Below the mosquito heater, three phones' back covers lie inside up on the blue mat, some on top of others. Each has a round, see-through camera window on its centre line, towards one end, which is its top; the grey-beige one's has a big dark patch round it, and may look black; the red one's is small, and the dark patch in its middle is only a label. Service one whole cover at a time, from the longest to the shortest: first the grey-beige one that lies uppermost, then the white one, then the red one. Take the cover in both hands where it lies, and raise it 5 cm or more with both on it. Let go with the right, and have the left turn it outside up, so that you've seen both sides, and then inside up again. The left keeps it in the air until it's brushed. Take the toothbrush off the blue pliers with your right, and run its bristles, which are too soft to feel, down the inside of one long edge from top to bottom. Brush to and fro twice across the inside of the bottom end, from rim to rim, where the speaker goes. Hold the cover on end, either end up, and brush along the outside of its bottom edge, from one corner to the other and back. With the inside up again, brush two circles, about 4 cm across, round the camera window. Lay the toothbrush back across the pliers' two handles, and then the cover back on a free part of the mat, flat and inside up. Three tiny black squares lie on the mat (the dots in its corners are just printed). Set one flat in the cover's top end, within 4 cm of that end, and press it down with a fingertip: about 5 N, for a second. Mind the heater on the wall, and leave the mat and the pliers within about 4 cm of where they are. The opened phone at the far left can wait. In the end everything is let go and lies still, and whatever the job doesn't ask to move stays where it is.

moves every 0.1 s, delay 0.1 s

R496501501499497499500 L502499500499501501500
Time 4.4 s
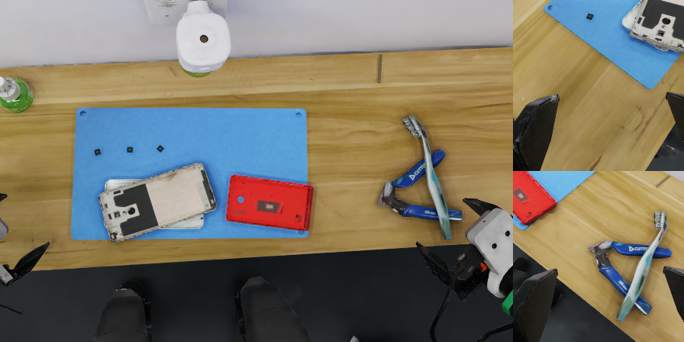C579 R569690273452564560575494566080e572645205 L436701275552567553567506426080e429652214

R492501501499494498500 L503498500499503501500
R479503503498487495500 L509496501498506502500
R468504505497482493500 L513496501497508503500
R460506506496480493500 L517496502497508504500
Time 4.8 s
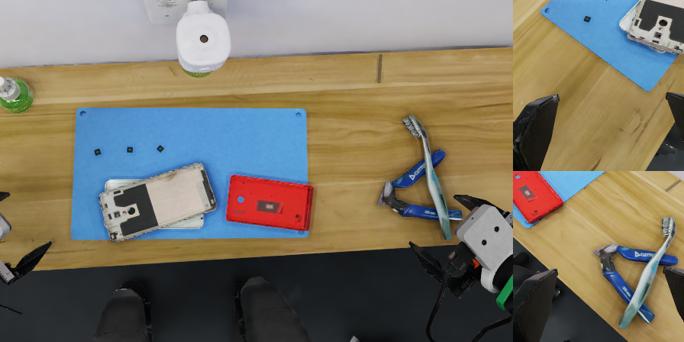C579 R565690274449566555569492572080e573645207 L438701276553569550565506424080e429651214

R458507505496481493500 L518497502497508504500
R463507503496484494500 L516497502497507503500
R463506503496486494500 L515498502497506503500
R462506504497487494500 L515499501497506503500
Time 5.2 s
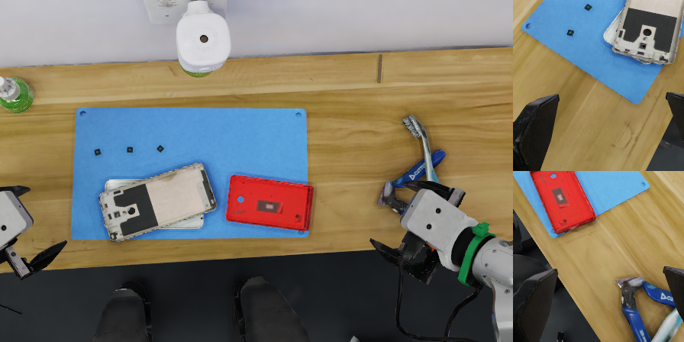C579 R551692277444572541550491586080e574646213 L444700277554572543558505419080e429651216

R460506505497486494500 L517499501498507503500
R473506502498490496500 L512499501499505502500
R472507502497490496500 L512500501498505502500
R467507503497489496500 L513500501498505502500
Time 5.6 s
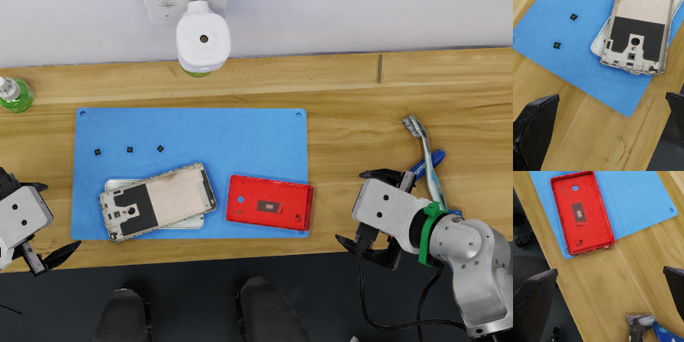C579 R539693279443576530537491592080e572648221 L448700277555574538553504415080e429651217

R459506506497486495500 L516501502498506503500
R470507502497490496500 L513501501498505502500
R470507501497490495500 L513502501498505502500
R467508503497489495500 L515503501498505502500
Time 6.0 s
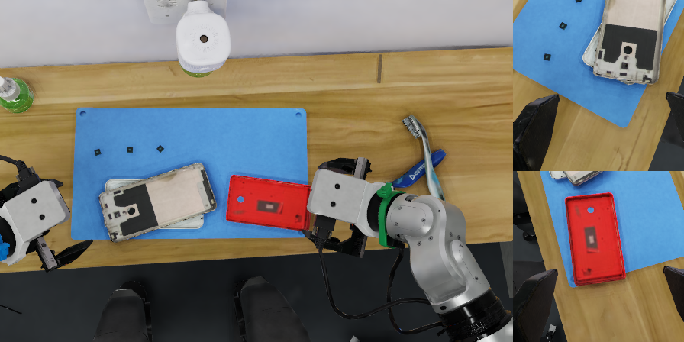C579 R528695281443579521524492597080e569651229 L453700278555577533548503412080e429652220

R460508506498486494500 L517503501498506502500
R473508503498490495500 L513502501499505502500
R473510501497490495500 L513504501498505502500
R468510504497488495500 L514505501498506502500
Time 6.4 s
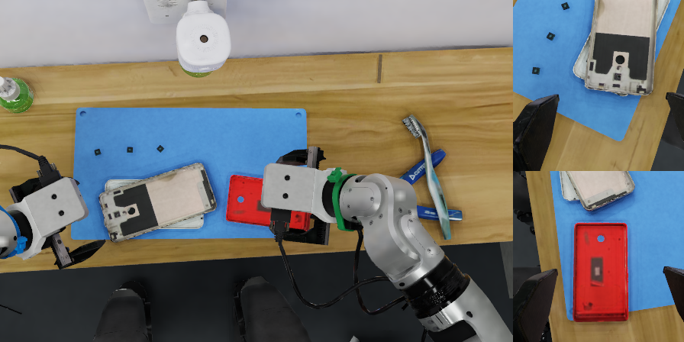C579 R516697282444582511510494599080e563652239 L457701278555579528543502410080e430653222

R461509507498485494500 L515506501498506502500
R466512506498485492500 L512509500497506503500
R471512504498485493500 L510509500497505503500
R476511503498487494500 L508508500498505502500
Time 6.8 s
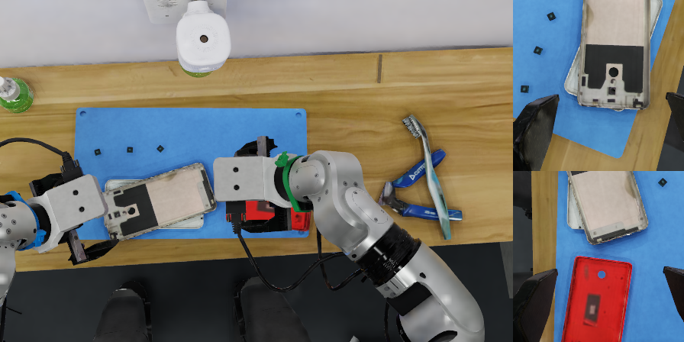C579 R503700284448585500494497600080e553653248 L462703279555581522536501407080e431654225

R481508503499490495500 L506506499498504502500
R484506503499491496500 L505504500499503501500
R487505504500491496500 L504502501
R489504504500492497500 L502502501
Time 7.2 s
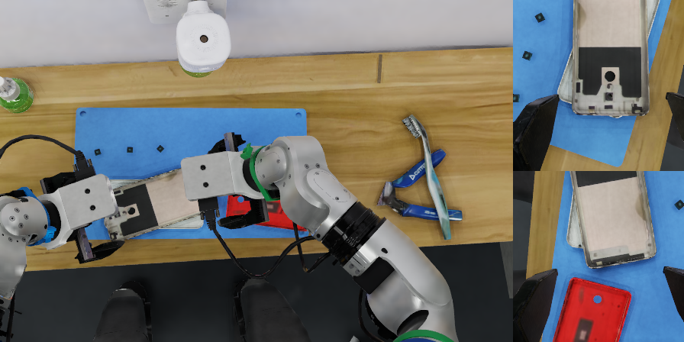C579 R497703285453588491482500598080e545651253 L463705278554582519533500406080e432654227

R490503504500493497500 L502500501
R490502504501493498500 L503500501
R491501504501493498500 L503500501500502500500
R492500503501494498500 L503500502
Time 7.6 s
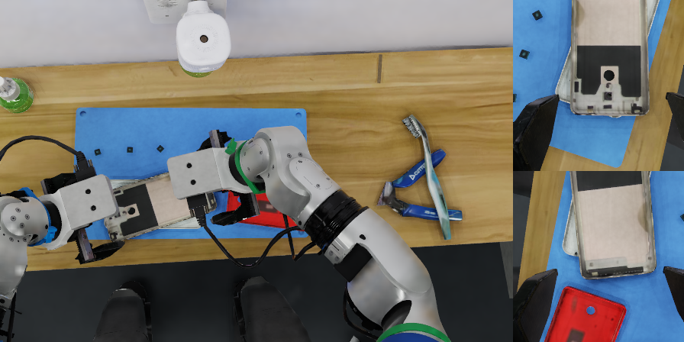C579 R494705285456589487476502597080e540650256 L463706278554582518533499406080e433654228

R493499503501495498500 L502500501
R493499503501495498500
R494498503502496499500
R497497503502497499500
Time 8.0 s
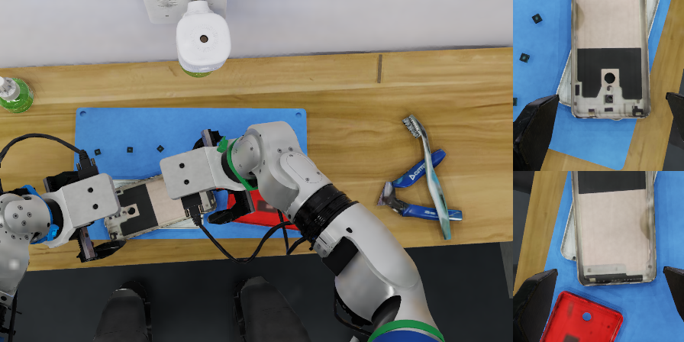C579 R493706286457589484472504596080e537649257 L464706278554582517532499405080e433655228

R496496503502497499500
R496496503502498499500
R497496503
R496497501
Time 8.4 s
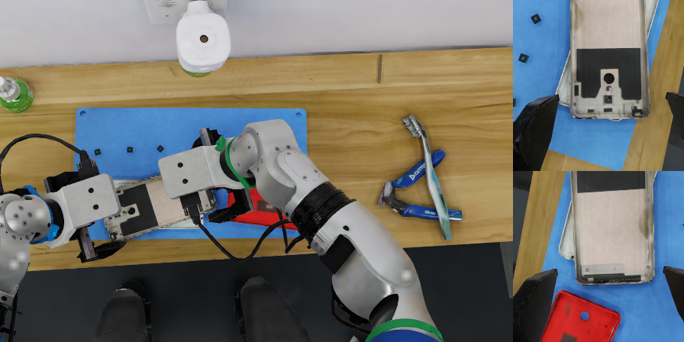C579 R493706286458590484471503596080e537649257 L464706278554582517532499405080e433655228

R497497501
R499499501
hold
hold
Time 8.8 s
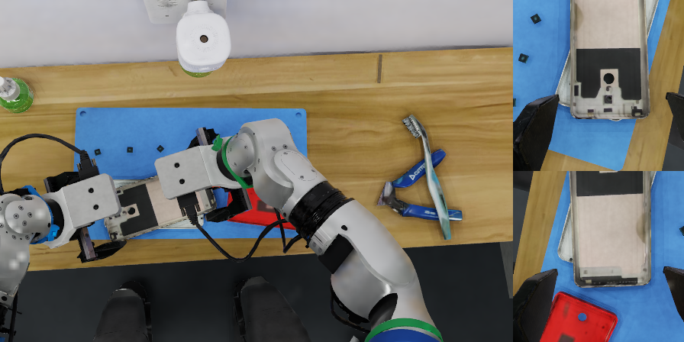C579 R492706286459590485470502595080e536648257 L464706278554582517532499405080e433655228

hold
R498506502501499501500 L500506501501500502500
R497512503 L500512501501500504500
R500516503 L499515501500500504500
R502516502 L497515500
R502513501 L498513500
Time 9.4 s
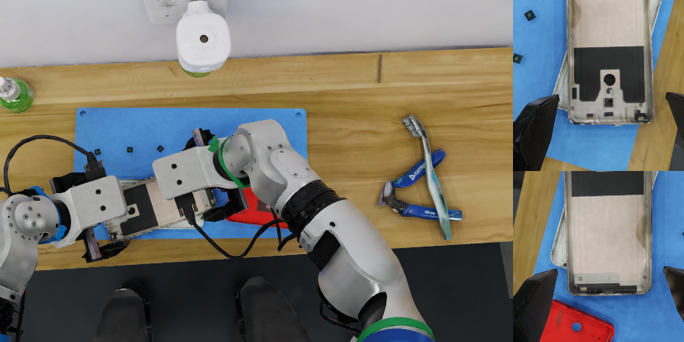C579 R491709287458589485469501595080e533648258 L465709278552584517531500405080e434656229

R504512501 L498511499
R502508500 L498508500
R502506500 L498506500
R502503500 L498504500
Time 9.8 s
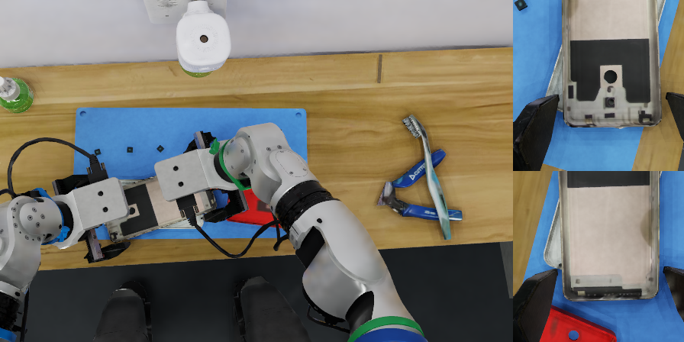C579 R491712287458590485469501595080e529647258 L464712278551584517531500405080e435656230

R503502501 L499502500
hold
R502502500
R500500500501500500460 L499501500500499500460
